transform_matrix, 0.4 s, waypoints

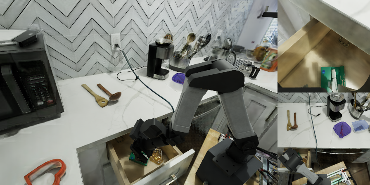R 248 283 -117, 54 42 -72, 64 -77 3, 63. Camera -73 503 474, 72 -44 -53, -49 -87 5
matrix: 0.543 0.639 0.545 0.248 0.480 -0.769 0.424 0.283 0.689 0.032 -0.724 -0.117; gripper: 0.063

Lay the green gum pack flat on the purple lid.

matrix: 0.495 0.646 0.581 0.258 0.474 -0.761 0.443 0.280 0.728 0.056 -0.683 -0.118; gripper: 0.066
